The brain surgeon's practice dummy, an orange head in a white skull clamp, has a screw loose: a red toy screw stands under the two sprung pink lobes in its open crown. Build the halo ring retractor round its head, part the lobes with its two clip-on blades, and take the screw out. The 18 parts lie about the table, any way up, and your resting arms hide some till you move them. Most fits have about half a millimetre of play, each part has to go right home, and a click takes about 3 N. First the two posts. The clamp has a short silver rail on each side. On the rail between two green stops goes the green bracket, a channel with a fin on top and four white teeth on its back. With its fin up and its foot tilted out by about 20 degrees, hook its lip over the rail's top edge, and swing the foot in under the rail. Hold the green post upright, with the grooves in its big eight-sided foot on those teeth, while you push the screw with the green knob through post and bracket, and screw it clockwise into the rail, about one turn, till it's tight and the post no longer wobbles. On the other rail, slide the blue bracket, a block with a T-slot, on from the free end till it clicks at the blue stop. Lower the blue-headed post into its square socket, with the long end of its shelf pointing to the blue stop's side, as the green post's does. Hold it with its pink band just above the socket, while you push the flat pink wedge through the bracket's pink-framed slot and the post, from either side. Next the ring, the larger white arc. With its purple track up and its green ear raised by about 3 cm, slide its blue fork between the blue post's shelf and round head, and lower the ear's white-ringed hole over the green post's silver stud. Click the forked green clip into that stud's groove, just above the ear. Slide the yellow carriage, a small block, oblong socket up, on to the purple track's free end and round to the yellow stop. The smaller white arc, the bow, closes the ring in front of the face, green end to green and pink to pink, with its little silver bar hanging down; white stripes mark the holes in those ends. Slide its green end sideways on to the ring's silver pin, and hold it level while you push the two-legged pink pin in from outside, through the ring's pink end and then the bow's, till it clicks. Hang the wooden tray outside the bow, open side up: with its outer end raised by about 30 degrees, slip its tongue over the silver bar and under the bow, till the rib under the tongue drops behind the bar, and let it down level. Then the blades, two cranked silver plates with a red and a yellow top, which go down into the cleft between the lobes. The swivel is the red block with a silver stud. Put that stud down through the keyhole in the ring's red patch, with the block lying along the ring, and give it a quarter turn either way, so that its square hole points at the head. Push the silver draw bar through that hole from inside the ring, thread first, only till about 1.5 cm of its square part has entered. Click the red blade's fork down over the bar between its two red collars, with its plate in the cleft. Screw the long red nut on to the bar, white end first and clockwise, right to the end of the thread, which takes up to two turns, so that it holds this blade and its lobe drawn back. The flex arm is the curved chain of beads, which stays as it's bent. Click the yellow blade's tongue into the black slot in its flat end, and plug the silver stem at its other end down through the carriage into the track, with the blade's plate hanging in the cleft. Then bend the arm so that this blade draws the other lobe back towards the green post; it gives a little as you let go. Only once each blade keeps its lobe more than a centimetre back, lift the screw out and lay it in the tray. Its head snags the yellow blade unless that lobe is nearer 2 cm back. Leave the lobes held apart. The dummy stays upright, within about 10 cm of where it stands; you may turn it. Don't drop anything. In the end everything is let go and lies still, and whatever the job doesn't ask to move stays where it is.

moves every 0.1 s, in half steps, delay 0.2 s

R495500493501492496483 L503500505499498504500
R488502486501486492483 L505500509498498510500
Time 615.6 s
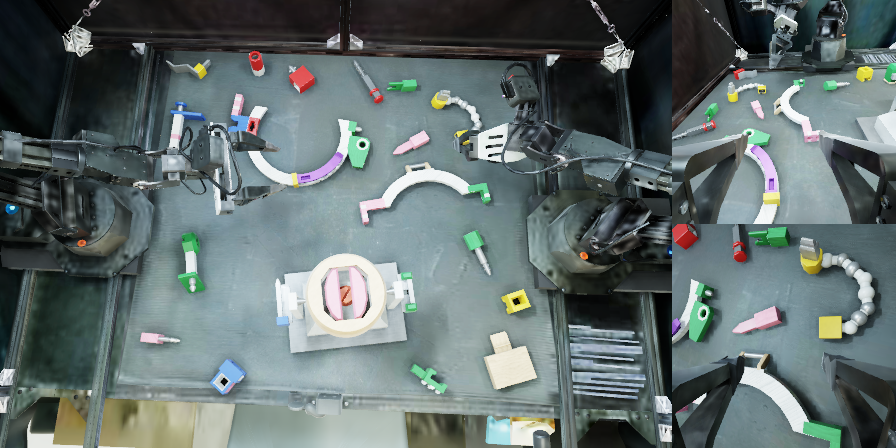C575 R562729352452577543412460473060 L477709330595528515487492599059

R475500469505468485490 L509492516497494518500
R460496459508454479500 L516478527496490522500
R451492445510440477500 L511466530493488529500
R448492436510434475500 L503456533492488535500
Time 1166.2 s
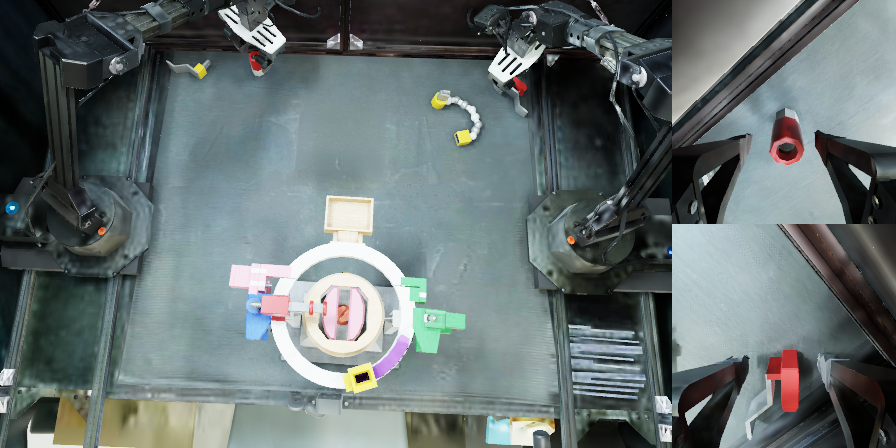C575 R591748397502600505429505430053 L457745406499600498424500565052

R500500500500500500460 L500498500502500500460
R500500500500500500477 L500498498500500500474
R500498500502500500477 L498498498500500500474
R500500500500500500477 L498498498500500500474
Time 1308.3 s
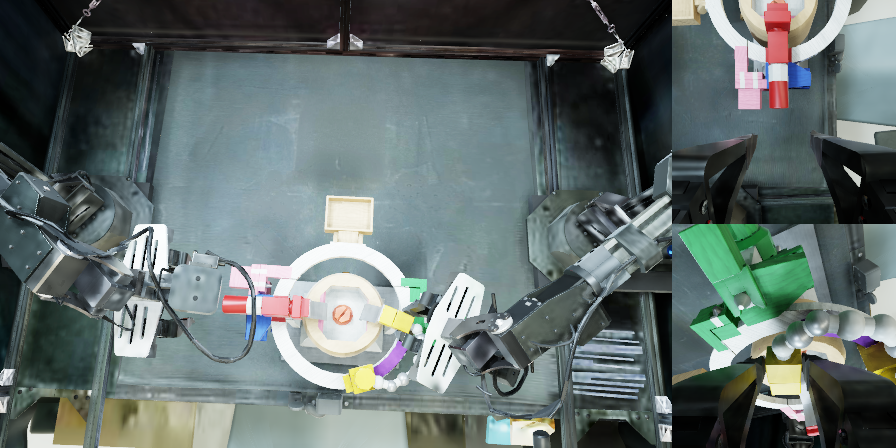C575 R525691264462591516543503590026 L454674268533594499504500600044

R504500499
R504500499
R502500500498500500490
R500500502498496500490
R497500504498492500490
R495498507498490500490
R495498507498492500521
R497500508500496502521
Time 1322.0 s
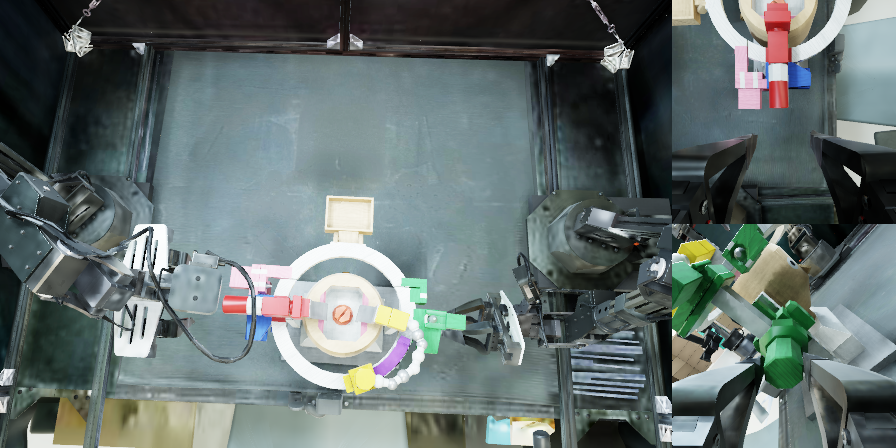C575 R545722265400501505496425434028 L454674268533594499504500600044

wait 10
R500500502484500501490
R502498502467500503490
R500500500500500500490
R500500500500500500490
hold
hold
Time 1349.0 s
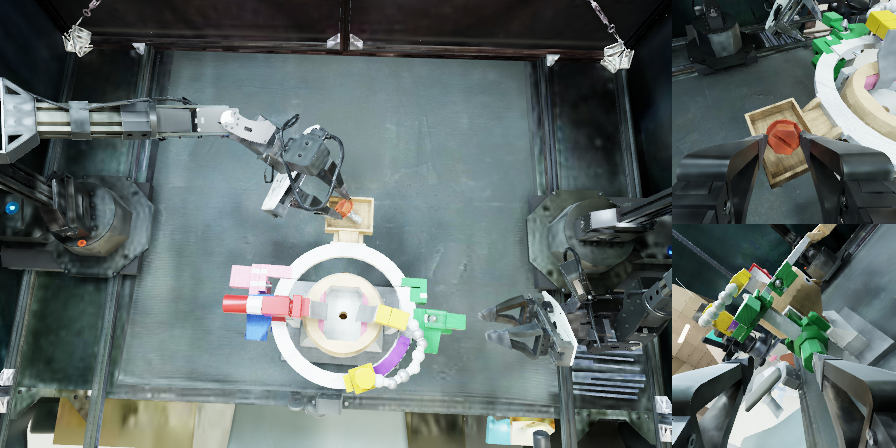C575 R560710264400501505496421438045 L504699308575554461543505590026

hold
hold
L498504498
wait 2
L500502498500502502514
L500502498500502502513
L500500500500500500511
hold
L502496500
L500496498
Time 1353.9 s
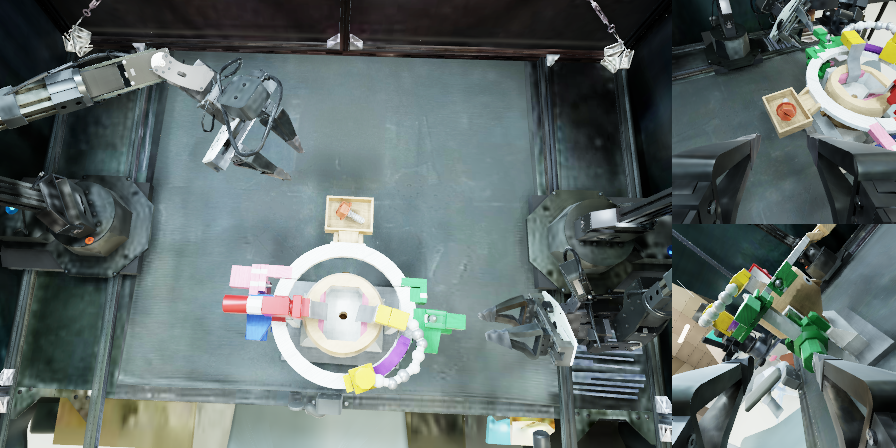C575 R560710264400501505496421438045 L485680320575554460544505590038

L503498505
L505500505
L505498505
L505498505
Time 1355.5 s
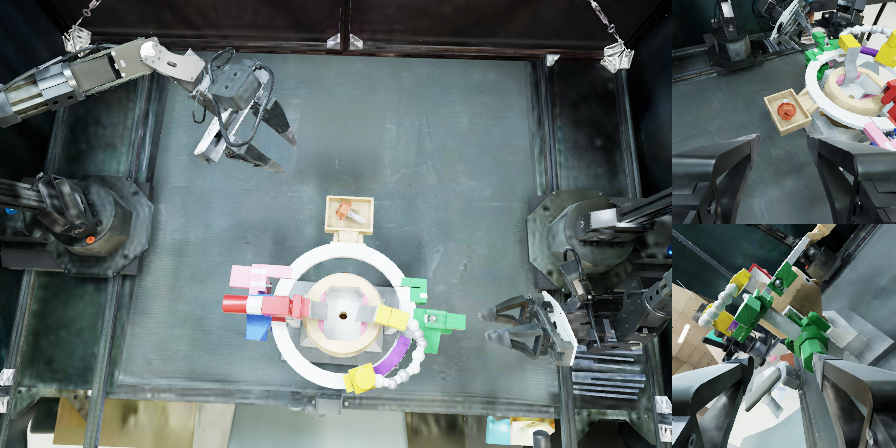C575 R560710264400501505496421438045 L483677321575554460544505590038

hold
hold
hold
hold
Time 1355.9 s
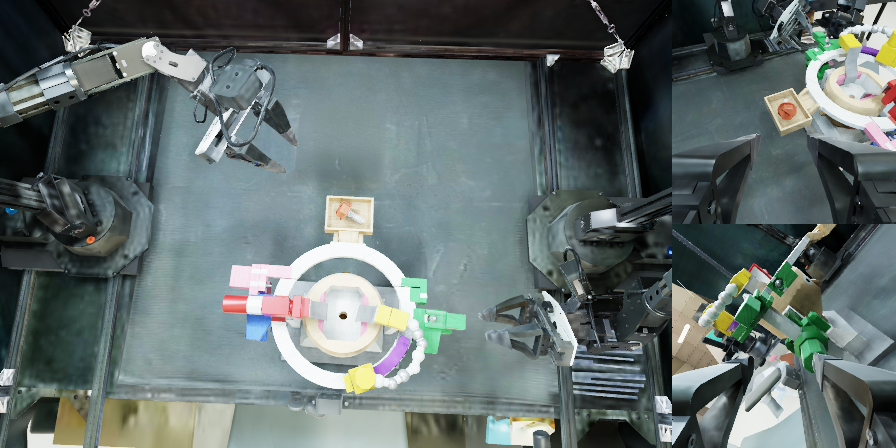C575 R560710264400501505496421438045 L484678321574554460544505590038

hold
hold
hold
hold
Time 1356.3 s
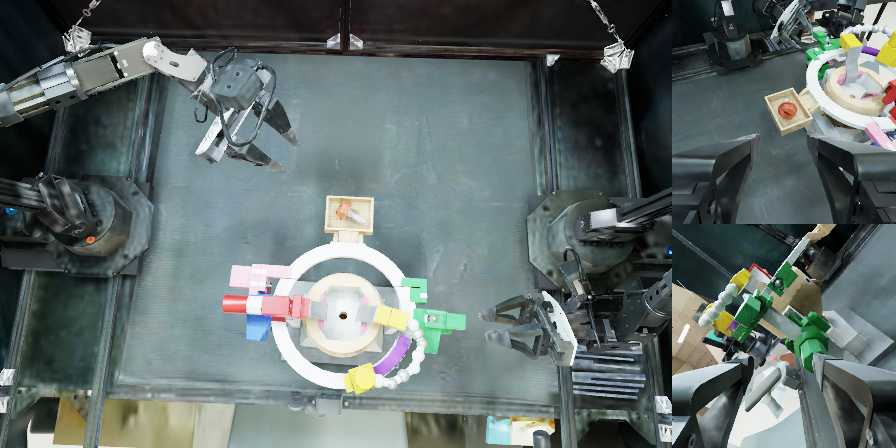C575 R560710264400501505496421438045 L484678321574554460544506590038

hold
hold
hold
hold
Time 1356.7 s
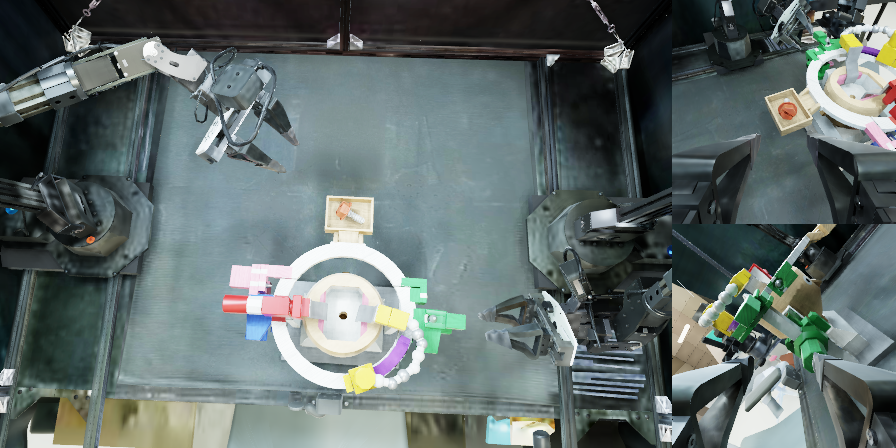C575 R560710264400501505496421438045 L484678321574554460544506590038

done
